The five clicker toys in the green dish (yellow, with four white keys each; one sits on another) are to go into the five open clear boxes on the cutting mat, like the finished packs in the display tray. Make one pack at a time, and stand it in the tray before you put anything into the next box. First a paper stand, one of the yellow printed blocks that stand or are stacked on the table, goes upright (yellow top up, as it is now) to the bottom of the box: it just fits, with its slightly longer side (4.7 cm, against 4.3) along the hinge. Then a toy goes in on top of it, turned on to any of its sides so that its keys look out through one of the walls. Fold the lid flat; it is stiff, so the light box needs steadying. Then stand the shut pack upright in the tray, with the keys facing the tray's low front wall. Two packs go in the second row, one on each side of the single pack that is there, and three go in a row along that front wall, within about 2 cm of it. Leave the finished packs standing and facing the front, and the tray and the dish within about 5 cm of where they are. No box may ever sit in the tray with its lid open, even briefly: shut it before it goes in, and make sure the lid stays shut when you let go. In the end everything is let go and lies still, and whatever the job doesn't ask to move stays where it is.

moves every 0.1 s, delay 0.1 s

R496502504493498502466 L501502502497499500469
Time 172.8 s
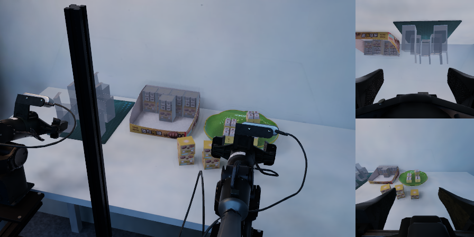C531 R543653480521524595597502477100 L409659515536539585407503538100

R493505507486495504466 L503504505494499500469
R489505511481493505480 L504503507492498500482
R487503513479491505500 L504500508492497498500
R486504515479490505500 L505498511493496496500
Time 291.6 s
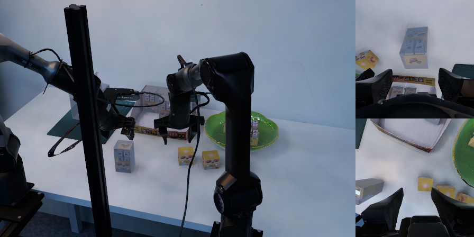C531 R500679517495597524599501513065 L459668508524587542406511531071

R510496499501504500500 L495505496499492510500
R508496500501503500500 L494505497500493509500
R508496500501503500500 L493504498500493509500
R508495501502503500500 L493504498500494509500
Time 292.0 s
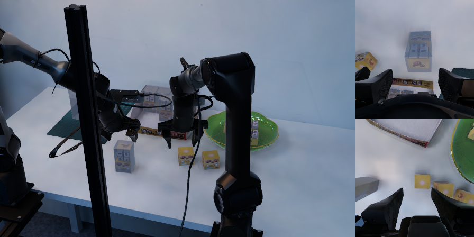C531 R503681514497598521599501511065 L461669507518589542404508525071

R508495501502503500500 L493504497500494509500
R507494503502503501500 L492504498500495508500
R504492505503502501500 L490503499500496508500
R503490506503501501500 L489503501501497507500
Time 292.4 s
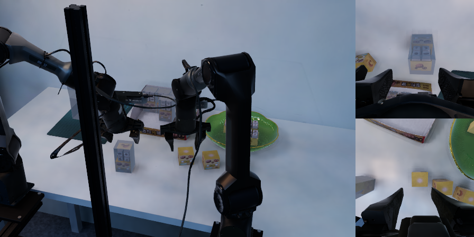C531 R505683513498598519600500508065 L462669505514590541402506521071

R501490506503501501500 L489503501501498507500
R501490506503501501500 L489503502501499507500
R501490505503501501500 L489503502501499507500
R501490505503501501500 L489502502501499506500
R501490506503501501500 L489502502502499506500
R501490506503501501500 L489503502502499507500
R501490505503501501500 L489503502502499507500
R501490505503501501500 L489502502502499507500
R501490505503501501500 L489502503502499506500
R501490506503501501500 L489502503502499506500
R501490505503501501500 L489502503502499506500
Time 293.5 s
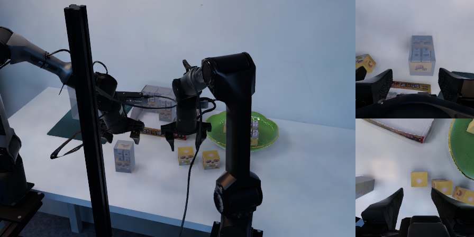C531 R505683513498598519600500508065 L462669505513590541402505520071

R500491505503501501500 L489502503502499506500
R500492505 L489502503502499506500
R500492505 L490502502501499506500
R500492505 L493502502501499504500
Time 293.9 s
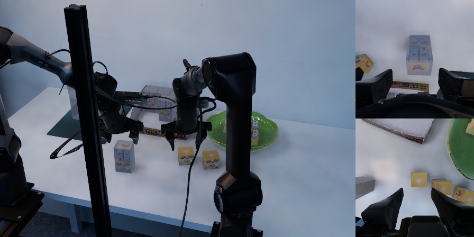C531 R505682513498598520600500508065 L461669505511590542402503519071

R500493505 L496501501
R500493505
R500492504
R500492505
R500493505
R500493505
